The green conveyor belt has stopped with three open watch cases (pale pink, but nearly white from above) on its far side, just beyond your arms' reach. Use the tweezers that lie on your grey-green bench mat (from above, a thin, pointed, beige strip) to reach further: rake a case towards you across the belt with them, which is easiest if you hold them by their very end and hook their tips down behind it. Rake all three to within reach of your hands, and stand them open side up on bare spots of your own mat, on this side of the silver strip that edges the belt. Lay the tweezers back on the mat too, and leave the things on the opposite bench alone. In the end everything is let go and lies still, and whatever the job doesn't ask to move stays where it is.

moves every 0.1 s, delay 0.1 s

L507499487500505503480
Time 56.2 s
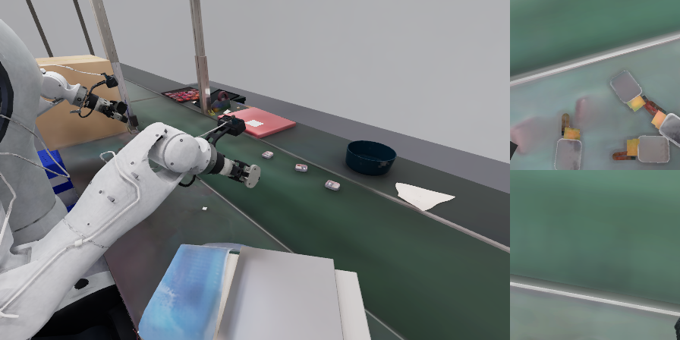C532 R491589393552557563578498438121e413582298 L370582486572558538546502411120e287571397

L513497475500509505480
L518495469500512506487
L517496468500512506500
L518496469500512506500
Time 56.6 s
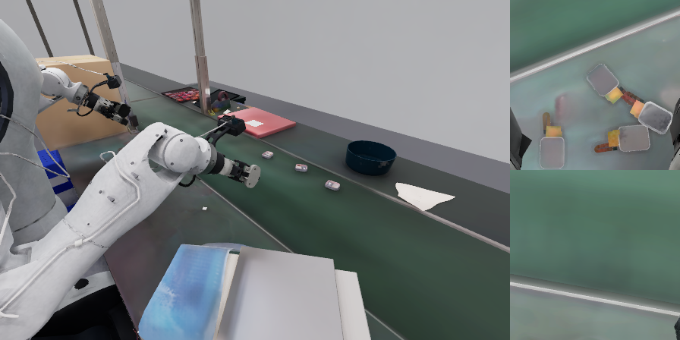C532 R491589393552557563578498438121e413582298 L375582477572563529534504406101e286570400

L519496470500512506500
L521498472500513506500e490493531
L523501472500513506500e490491538
L521504472500513507500
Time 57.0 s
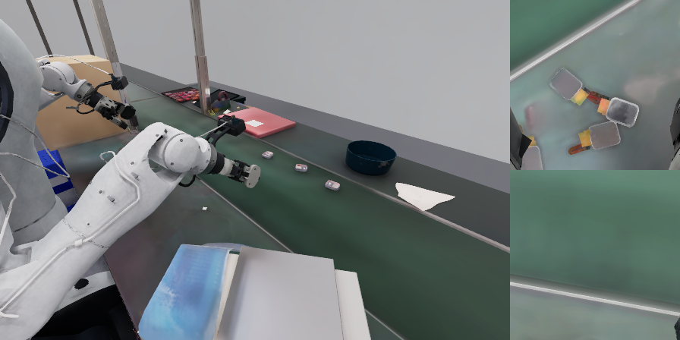C532 R491589393552557563578498438121e413582298 L383581465569570517518505402101e283569408

L521504470500513506500
L520503470500512506500e501491537
L519504470500511506500e500487541
L516504469501512506500
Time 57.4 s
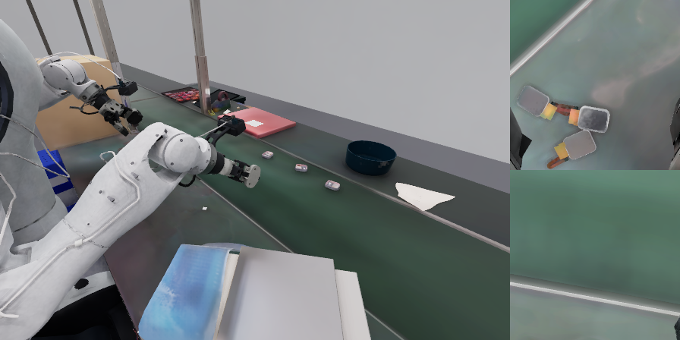C532 R491589393552557563578498438121e413582298 L391583454564576505501505400101e284567422

L514505468500511506500
L513504468500510505500e510492530
L512504468500510505500e510488533
L509506471500511505500
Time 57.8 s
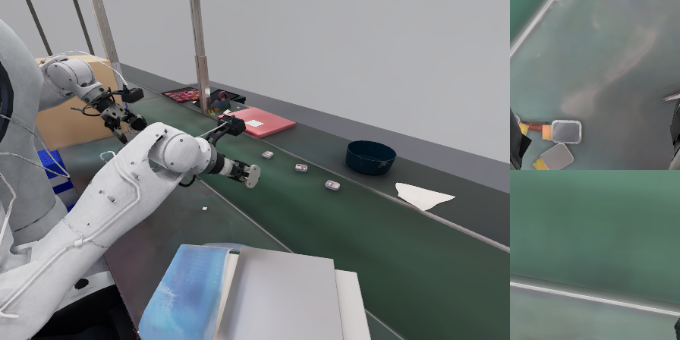C532 R491589393552557563578498438121e413582298 L397585441558581496486504401101e288564433

L510507473500510504500
L510508478500508504500e518496520
L510507481500507504500e517492524
L508506487501506504500
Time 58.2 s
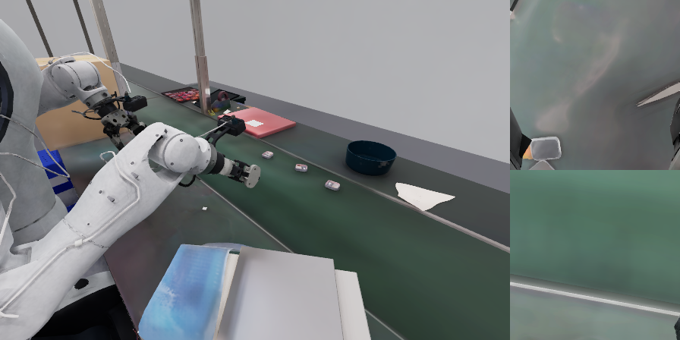C532 R491589393552557563578498438121e413582298 L401588430552585488474503404101e294563441

L507506488500505503500
L505503492500503501500e507491515
L504503494500503501500e506486520
L503504495501503502500
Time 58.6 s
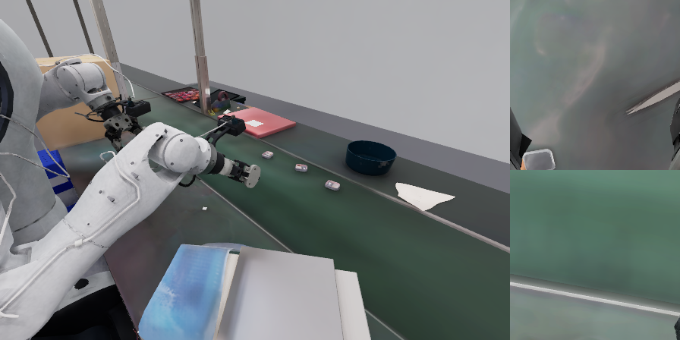C532 R491589393552557563578498438121e413582298 L403590426548586485468501405101e299561447

L503503496
L503502496500502501500e506490514
L503503496e507486518
L502503498501502502500
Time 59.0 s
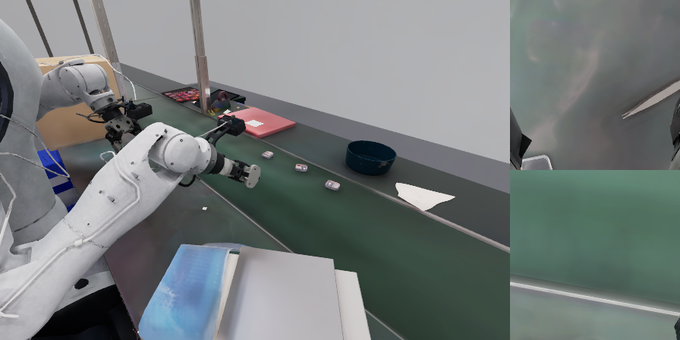C532 R491589393552557563578498438121e413582298 L405591424547587483465501406101e302558451

L502503496
L503502495500502501500e507491510
L502502496e506488513
hold
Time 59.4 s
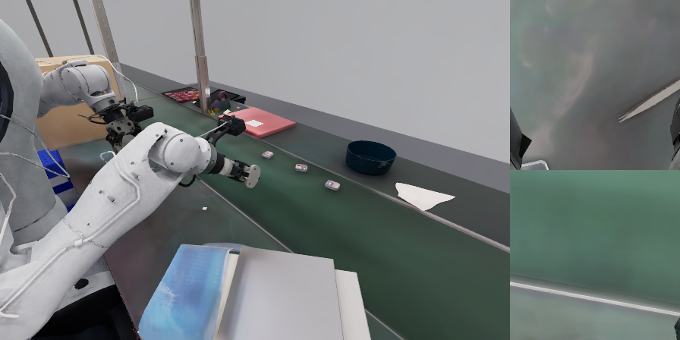C532 R491589393552557563578498438121e413582298 L406592421545588482463500407101e304556455

hold
hold
hold
L493510494501507502475
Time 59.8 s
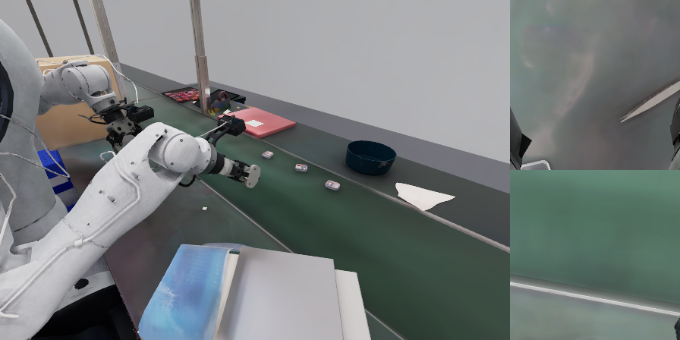C532 R491589393552557563578498438121e413582298 L406592422544588482462501407101e304554456

L486518486502514503475
L484521484502514503484
L484519486501512502500e496491506
L486517488501511502500e497490507
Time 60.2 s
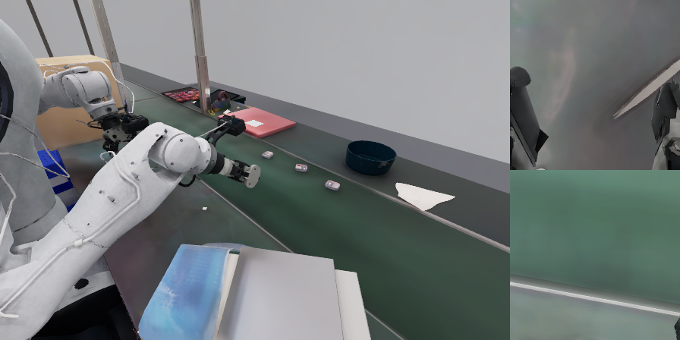C532 R491589393552557563578498438121e413582298 L401598416539589477447501415076e303553457

L488515491502510503500
L490512491501509502500
L492511492501507501500
L495507496501504501500
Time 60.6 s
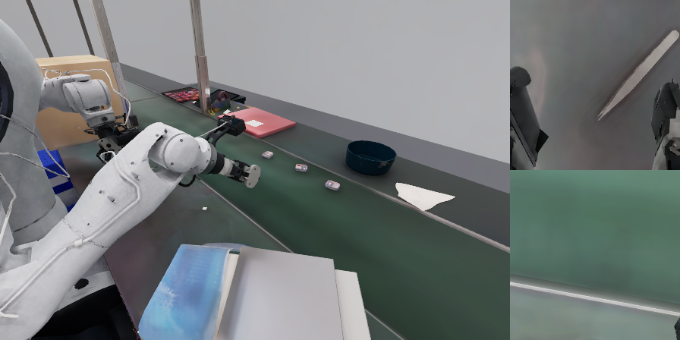C532 R491589393552557563578498438121e413582298 L397604412533591474436501423076e303551458

L495506496500504501500e502495504
L495506495500504501500e502494505
L496505497501503501500
L497504497501503500500
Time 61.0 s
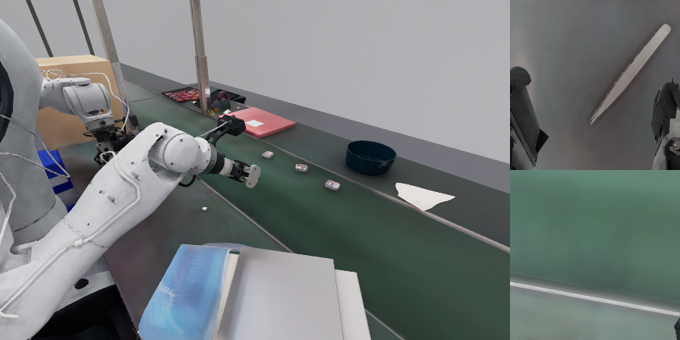C532 R491589393552557563578498438121e413582298 L395606410530591472432500427076e303550459

L497504498501503500500
L497504497500503501500
L497505497500503501500
L497504496501503500500
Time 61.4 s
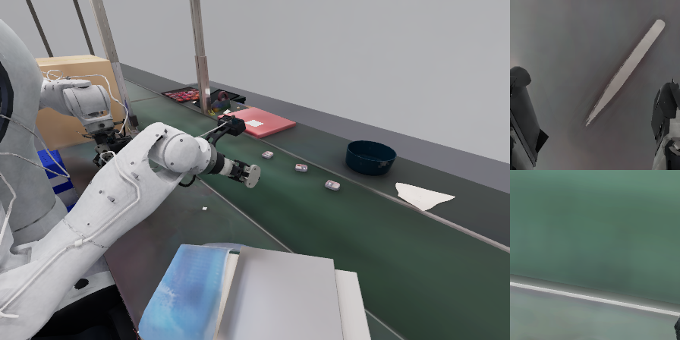C532 R491589393552557563578498438121e413582298 L394608409528592472429500430076e303550459

L498503497e502496504
L499501497e502496504
hold
hold
